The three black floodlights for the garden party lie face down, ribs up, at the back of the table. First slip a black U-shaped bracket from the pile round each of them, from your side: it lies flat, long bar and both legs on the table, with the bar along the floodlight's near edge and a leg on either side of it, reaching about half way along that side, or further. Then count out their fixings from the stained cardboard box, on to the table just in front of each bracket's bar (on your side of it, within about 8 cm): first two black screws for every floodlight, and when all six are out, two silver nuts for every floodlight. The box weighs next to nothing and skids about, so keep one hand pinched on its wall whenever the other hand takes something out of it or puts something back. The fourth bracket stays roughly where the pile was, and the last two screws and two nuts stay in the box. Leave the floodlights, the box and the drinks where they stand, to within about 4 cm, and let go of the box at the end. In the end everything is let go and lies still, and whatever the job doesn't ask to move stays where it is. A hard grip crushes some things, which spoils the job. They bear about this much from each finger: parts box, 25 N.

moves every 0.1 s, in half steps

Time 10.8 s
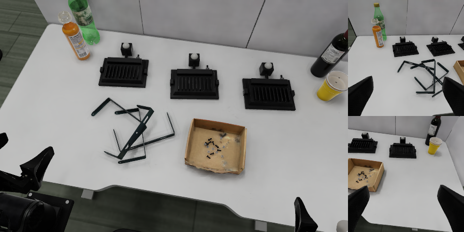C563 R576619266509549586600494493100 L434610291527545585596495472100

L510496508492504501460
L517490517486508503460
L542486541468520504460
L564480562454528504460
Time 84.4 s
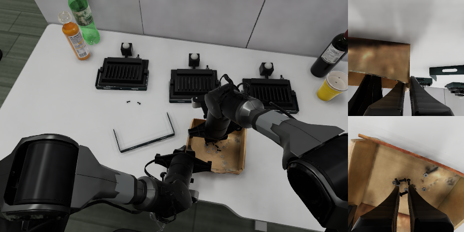C563 R532669315502600498599498517012 L513666307518568571402508517006

R495470515507500503500
R495474515507502503500
R497474517507502503500
R497474517507502503500
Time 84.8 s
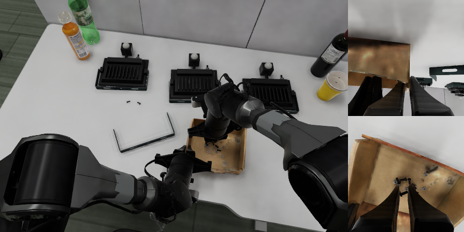C563 R532667315502600499599499517012 L513666307518568571402508517006

R499478514505500503500
R500486510
R501494504
hold
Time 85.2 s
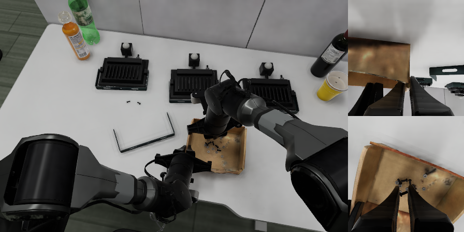C563 R531665317501600501599499517012 L513666307518568571402508517006

hold
hold
hold
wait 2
R492486512
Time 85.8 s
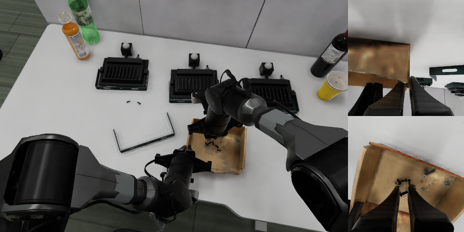C563 R531665317501600501599499517012 L513666307518568571402508517006

R482472524502500502500
R457454557507498503500
R437446581509496504500
R422478598509494504500
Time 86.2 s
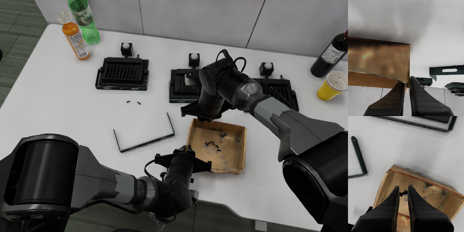C563 R526657326498600506599501517012 L513666307518568571402508517006

R417512601509494504500
R428566584502494502500
R441602566
R464606535495496497500
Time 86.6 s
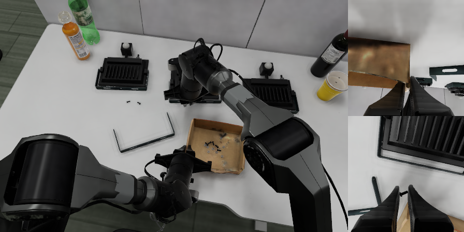C563 R514664344496599510598502519012 L513666307518568571402508517006

R478594514495496497500
R486560503
R487536504
R487518504
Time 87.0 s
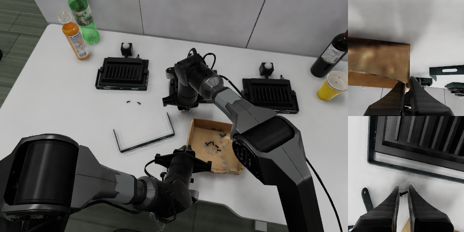C563 R513673344498600507598501520012 L513666307518568571402508517006

R488512502
R490512502
R490512500
R490512500
R490512500
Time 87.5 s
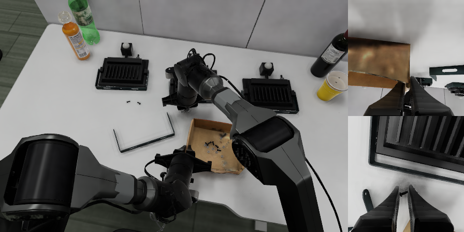C563 R513674344497600508598501520012 L513666307518568571402508517006

R492510499
R496508499
R498504500
hold
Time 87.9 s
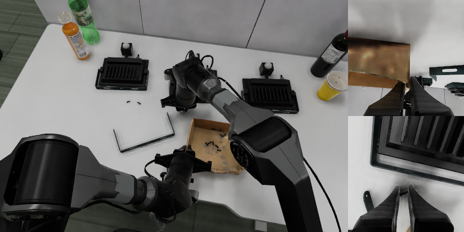C563 R512675344497600507598501521012 L513666307518568571402508517006

hold
hold
hold
R500498500500500500514
hold
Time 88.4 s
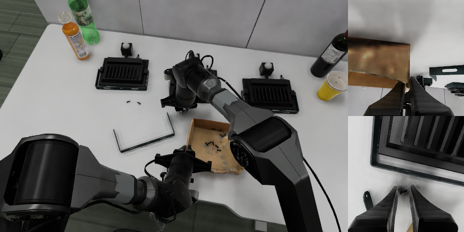C563 R512675344497600508598501521020 L513666307518568571402508517006

R500500500500500500496
R500500500500500500492
R500500500500500500495
hold
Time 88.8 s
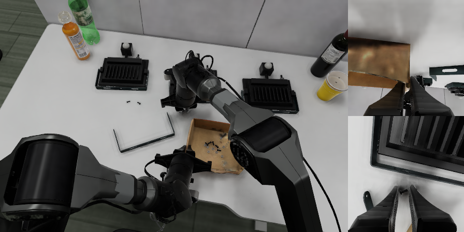C563 R512675344497600508598501521015 L513666307518568571402508517006

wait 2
R500496500
R500494500
R505470495500500500522
R508450488500498500522
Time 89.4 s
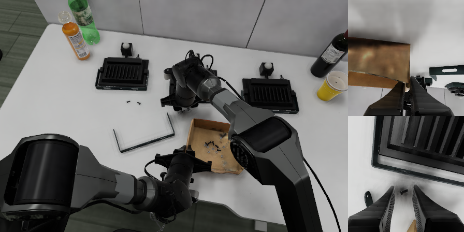C563 R512674345497600508598502521030 L513666307518568571402508517006

R523410469500494500510
R538380452500492500500
R558386428497486496500
R573402411495482495500
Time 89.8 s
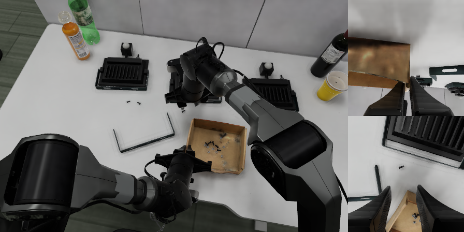C563 R516656337496599510596501528035 L513666307518568571402508517006

R589456396490478492500
R597500387486476488500
R584556403486480490500
R564592427491482494500
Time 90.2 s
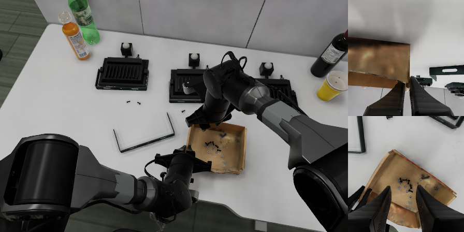C563 R529654321500600502592499538035 L513666307518568571402508517006

R540590460495490497500
R525574479500494500500
R515542495
R512522498
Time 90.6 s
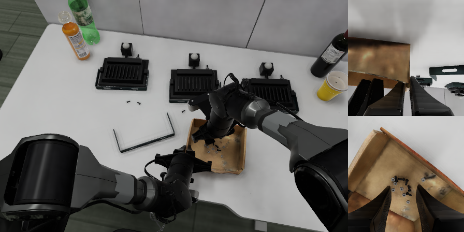C563 R533667316500600501590500543035 L513666307518568571402508517006

R512510498
R511508496
R511508496
R511508496
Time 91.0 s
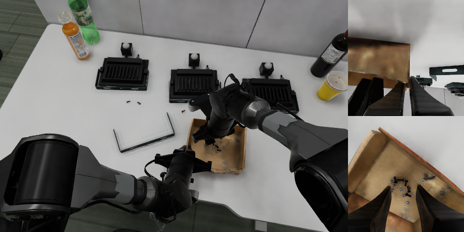C563 R533667316500600501590500543035 L513666307518568571402508517006

R509506496
R506504497
R504502497
hold
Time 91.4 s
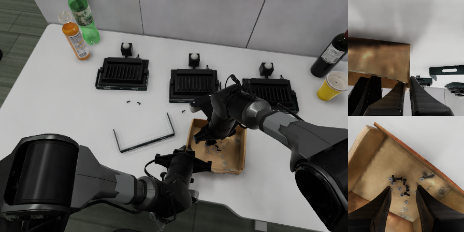C563 R534668315500600500590500543035 L513666307518568571402508517006

hold
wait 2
R499504508500510500495
R499508514500522500495
R496516523500538500492
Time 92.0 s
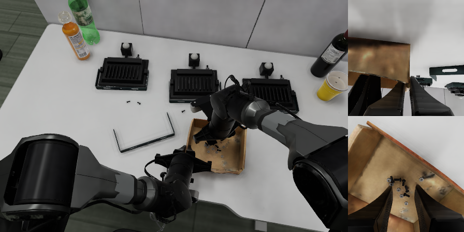C563 R535669316501600499593499538030 L513666307518568571402508517006

R494520532502548502492
R493520528502540502492
R494520521502528502492
R495514515502514502492
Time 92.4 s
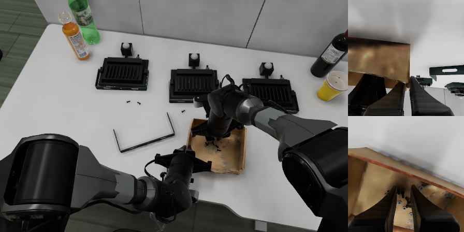C563 R534673318501600499598499520019 L513666307518568571402508517006

R494510511502508502494
R496504511502506502500
R496502509
R496500509
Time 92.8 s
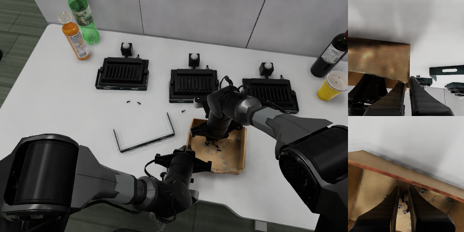C563 R534675319501600499598499518013 L513666307518568571402508517006

R496498509
R495498507
R495496507
R495496507
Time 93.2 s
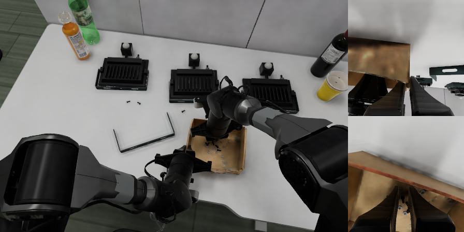C563 R534675319501600499598499518013 L513666307518568571402508517006

R497498505
R497498496
R498498490
R499500484
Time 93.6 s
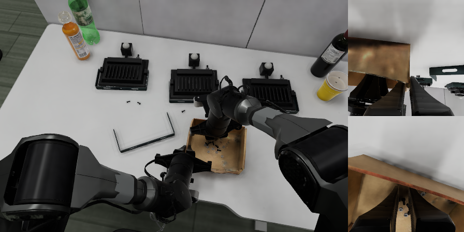C563 R534675320501600500599499516013 L513666307518568571402508517006

R498498480
R500498476
R499498474
R500498476
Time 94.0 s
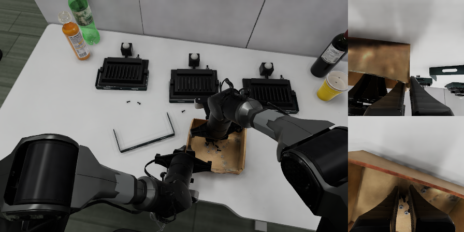C563 R534675318500600501599500515013 L513666307518568571402508517006

R500498480
R499498482
R499498484
R499500486
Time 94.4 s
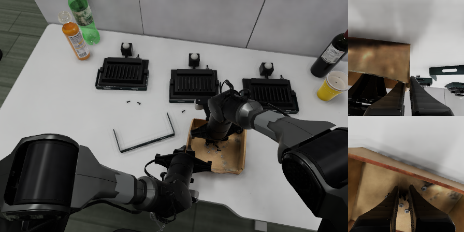C563 R534675318500600501599500515013 L513666307518568571402508517006

R499504486
R499506486
R500508488
R500508488
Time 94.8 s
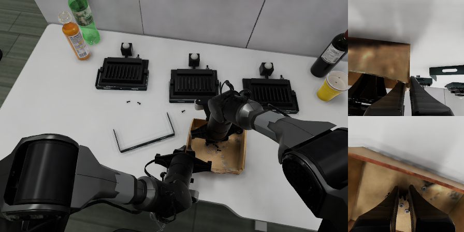C563 R534675317500600501599500515013 L513666307518568571402508517006

R498508488
R500508488
R500508488
R498508488498498498495
R500508488498498498495
R502506487498498498495
R504506489496498499495
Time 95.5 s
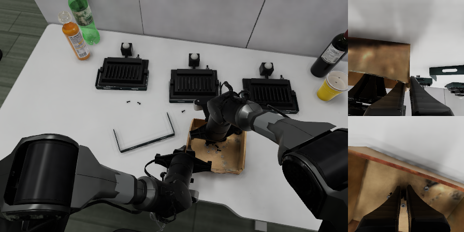C563 R533675317500600503599500516007 L513666307518568571402508517006

R504498489496498499495
R504490491496498499495
R504466489498500498495
R506442487498500498506
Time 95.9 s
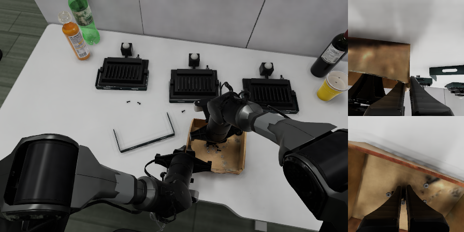C563 R534674315501600501599499516006 L513666307518568571402508517006

R504432489
R500430498
R497450507
R494466511
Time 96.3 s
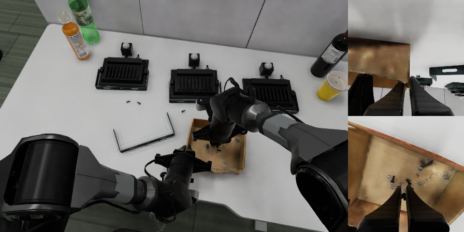C563 R535668313502600499599498516006 L513666307518568571402508517006

R493474516505500503500
R493476516505500505500
R491476516507500505500
R493476516507500505500
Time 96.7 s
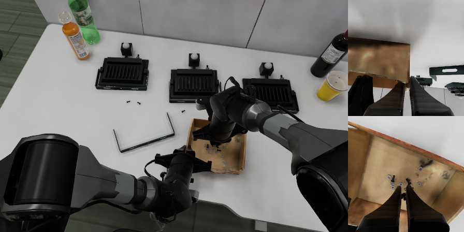C563 R535667313502600499599498517006 L513666307518568571402508517006

R494480513505500503500
R496488509
R499494504
hold
